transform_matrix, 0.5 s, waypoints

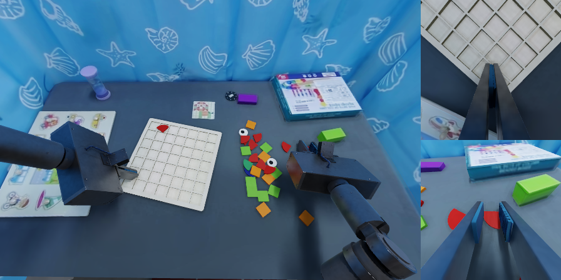R 440 -216 16, 82 -10 -56, -13 -99 -1, 22. L 355 236 19, 18 -29 -94, -87 -50 -1, 0. Camera 199 48 468, 50 -1 -87, 1 -100 1
right matrix: 0.560 -0.126 0.819 0.440 -0.078 -0.992 -0.099 -0.216 0.825 -0.009 -0.565 0.016; gripper: 0.022
left matrix: 0.470 -0.865 0.176 0.355 -0.815 -0.502 -0.290 0.236 0.339 -0.007 -0.941 0.019; gripper: 0.000

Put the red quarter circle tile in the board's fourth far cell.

right matrix: 0.559 -0.125 0.819 0.440 -0.078 -0.992 -0.098 -0.216 0.825 -0.009 -0.565 0.031; gripper: 0.000
left matrix: 0.470 -0.865 0.175 0.355 -0.815 -0.502 -0.290 0.237 0.339 -0.007 -0.941 0.019
